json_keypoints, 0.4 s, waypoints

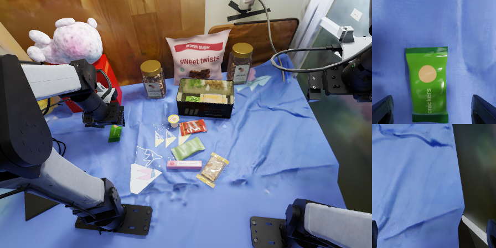R 257 -293 230, 36 -15 -92, -10 -99 13, 97. L 279 317 50, 21 2 -98, 14 -99 1, 70. Camera -76 -2 542, 60 10 -79, 10 -99 -5
{"right": {"points": [213.0, -275.1, 339.9, 262.2, -235.6, 222.2, 250.8, -351.4, 237.0]}, "left": {"points": [252.8, 315.1, 167.4, 284.7, 272.5, 50.9, 272.4, 361.5, 49.6]}}

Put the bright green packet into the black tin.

{"right": {"points": [195.6, -288.4, 345.7, 244.9, -244.6, 229.3, 237.7, -361.9, 242.2]}, "left": {"points": [250.6, 317.0, 160.4, 280.6, 275.3, 43.2, 266.6, 362.9, 42.1]}}
